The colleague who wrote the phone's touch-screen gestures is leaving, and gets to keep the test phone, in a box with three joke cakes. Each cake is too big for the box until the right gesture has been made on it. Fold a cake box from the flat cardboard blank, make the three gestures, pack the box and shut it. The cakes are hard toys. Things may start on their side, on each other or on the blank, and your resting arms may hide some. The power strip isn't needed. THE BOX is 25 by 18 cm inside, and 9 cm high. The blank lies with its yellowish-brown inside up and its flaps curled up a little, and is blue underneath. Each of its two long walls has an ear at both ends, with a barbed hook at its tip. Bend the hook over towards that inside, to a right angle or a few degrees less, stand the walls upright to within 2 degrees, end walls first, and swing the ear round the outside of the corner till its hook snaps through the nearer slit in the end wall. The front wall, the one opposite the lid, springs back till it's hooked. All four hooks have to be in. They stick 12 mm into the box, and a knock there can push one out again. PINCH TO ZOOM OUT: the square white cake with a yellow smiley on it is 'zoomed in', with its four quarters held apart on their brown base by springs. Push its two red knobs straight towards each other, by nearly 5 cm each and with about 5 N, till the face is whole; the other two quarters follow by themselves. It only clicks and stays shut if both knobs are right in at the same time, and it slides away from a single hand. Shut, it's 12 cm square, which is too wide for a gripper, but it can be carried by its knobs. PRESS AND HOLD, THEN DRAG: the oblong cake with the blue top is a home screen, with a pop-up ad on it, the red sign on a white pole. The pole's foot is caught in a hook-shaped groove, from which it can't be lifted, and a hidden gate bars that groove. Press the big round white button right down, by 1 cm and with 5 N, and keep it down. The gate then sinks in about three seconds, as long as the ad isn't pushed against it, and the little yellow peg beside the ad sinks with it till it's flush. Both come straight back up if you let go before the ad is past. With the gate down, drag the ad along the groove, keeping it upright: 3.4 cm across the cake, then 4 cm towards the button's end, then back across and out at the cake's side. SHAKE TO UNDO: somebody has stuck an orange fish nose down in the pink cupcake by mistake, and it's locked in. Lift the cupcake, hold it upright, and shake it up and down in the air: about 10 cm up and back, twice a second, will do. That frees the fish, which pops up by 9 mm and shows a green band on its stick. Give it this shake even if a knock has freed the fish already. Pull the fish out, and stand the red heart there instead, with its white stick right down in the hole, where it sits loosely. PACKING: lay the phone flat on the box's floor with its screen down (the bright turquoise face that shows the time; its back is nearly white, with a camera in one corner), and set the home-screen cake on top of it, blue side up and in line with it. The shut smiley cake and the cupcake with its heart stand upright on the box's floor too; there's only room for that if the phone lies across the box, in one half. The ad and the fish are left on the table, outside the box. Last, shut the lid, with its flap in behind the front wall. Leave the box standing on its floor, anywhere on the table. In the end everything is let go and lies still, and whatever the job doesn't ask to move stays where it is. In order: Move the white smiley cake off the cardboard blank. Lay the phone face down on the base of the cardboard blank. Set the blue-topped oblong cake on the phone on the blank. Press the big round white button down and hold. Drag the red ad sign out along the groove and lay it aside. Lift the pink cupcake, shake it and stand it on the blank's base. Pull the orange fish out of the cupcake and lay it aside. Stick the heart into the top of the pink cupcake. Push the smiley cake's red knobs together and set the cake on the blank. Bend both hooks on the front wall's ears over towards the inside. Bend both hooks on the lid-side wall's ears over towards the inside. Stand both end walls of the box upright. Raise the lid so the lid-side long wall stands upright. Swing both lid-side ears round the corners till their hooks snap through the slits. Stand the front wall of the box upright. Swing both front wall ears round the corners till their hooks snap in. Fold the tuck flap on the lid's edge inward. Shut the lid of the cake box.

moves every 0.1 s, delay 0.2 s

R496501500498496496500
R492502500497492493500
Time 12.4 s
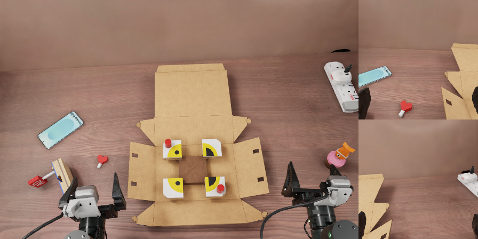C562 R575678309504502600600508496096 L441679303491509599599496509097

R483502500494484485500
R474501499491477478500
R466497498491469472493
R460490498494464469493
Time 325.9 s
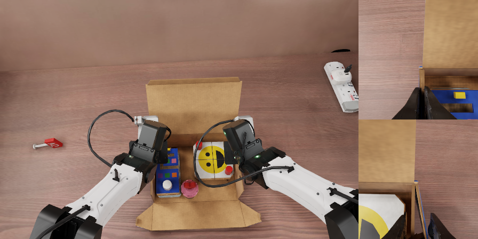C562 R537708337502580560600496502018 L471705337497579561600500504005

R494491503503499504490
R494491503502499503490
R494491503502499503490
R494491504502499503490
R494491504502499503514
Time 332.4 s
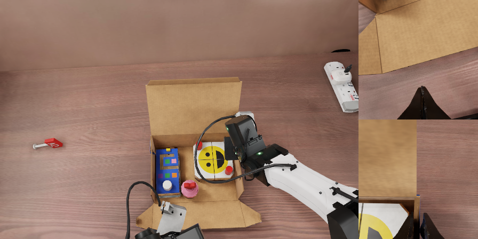C562 R536706339499579561600500502005 L485710270502595531597506476000

L498531508507490498500
L499527512508492498500
L501511521506493497500
L502499529504493497500
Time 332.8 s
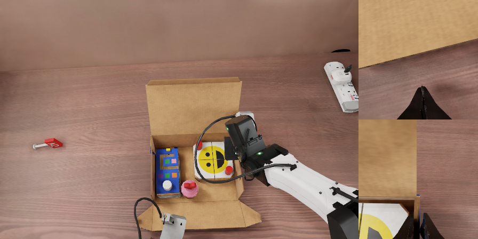C562 R536706339499579561600500502005 L485723268501594533598506480000

L509485533502494496500
L517476532500497494500
L521468532497499494500
L518465532496499494500
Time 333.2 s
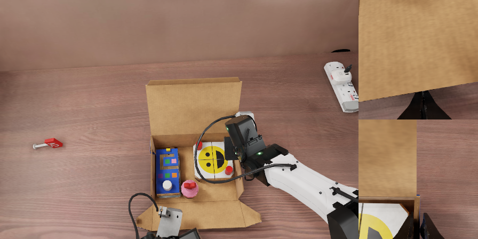C562 R536706339499579561600500502005 L483725274499594534599507484000

L517463539498498494500
L517464543499498495500
L514470541498498496500
L512476538497499496500
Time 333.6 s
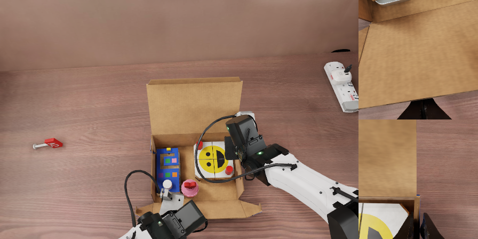C562 R537706339499579561600500502005 L485717281500597525599505484000

L512480535498499496500
L512482533498498496500
L511484530499498496500
L510485529500497495500
